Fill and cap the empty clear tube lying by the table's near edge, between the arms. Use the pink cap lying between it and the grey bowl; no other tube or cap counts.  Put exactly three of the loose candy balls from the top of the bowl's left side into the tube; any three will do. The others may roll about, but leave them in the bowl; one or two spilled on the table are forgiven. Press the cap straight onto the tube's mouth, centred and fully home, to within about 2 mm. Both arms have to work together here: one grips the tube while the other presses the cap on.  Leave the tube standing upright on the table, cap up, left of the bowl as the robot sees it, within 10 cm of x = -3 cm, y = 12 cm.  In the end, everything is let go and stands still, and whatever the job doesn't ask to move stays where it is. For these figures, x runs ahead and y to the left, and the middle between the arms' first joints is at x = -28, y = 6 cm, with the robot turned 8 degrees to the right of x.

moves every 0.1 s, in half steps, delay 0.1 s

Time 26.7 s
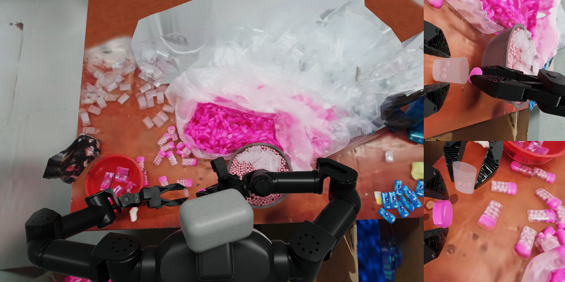C573 R488813294442581511572544554038e607736283 L475815292591538517518500402034e376728244

R483468497539456533490e539496461
R483470497537456534490
R482466499537456534490
R486472498539458533490
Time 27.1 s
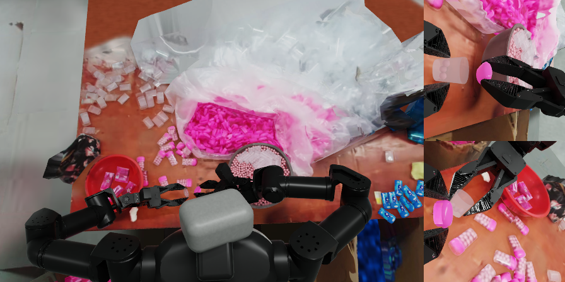C573 R483805293420559508536538585038e614735277 L475815292591538517518500402034e376728244

R486476498539458533490
R487480495536458532490
R487478499536458532490
R484486498532464527490
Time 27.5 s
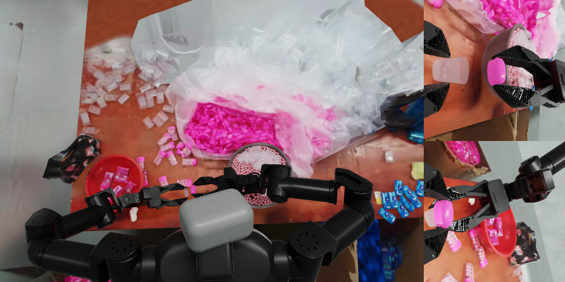C573 R479797293407535493498515599038e614737275 L475815292591538517518500402034e376728244

R478492499528470523490e468538508
R470506496515482513490e468540506
R465516500505494506490
R472516497
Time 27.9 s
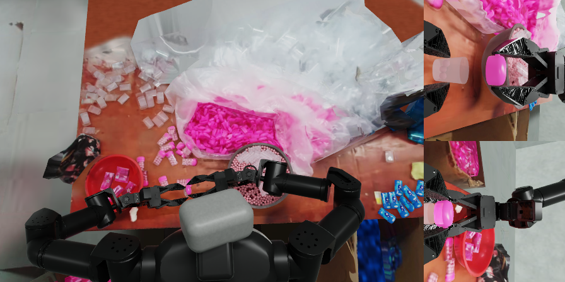C573 R473797292405526483483501598038e609742277 L475815292591538517518500402034e376728244

R481512497
R491506500
hold
hold
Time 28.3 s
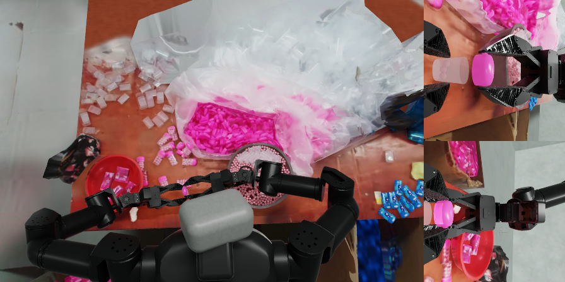C573 R471799292405526483482501598038e606744278 L475815292591538517518500402034e376728244

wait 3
R502504499
R504510498
R504514498
R502516499
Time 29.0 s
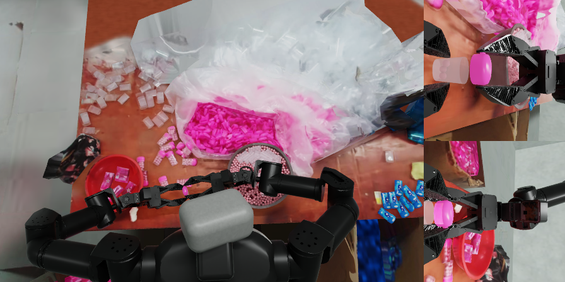C573 R472800292405526483483500598038e606745277 L475815292591538517518500402034e376728244

R501516497
R500518496
R501520497
R502518499
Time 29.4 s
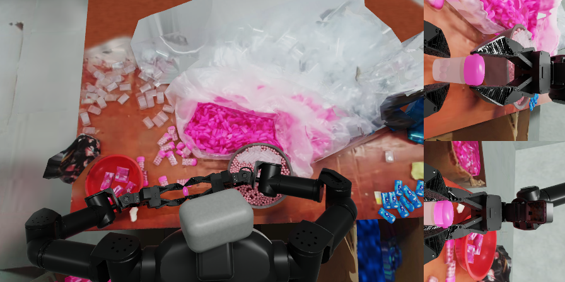C573 R471803292405526483482500598038e605747277 L475816292591539517519500402034e376728244

R502518499
R502520499
R502520499 L502496499
R504520498 L504494498
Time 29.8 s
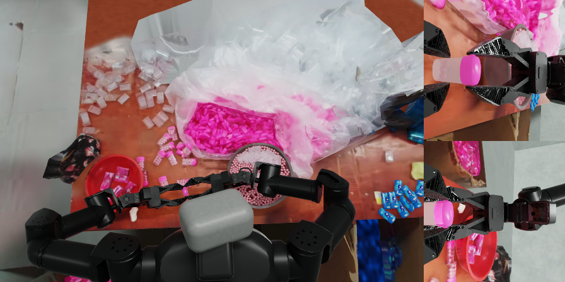C573 R471805292405525482482500598038e604748277 L475816292590539517519500402034e376728244

R504516500 L504494498
R504512500 L503496501
R504510500 L504496500
R504510500 L504496500
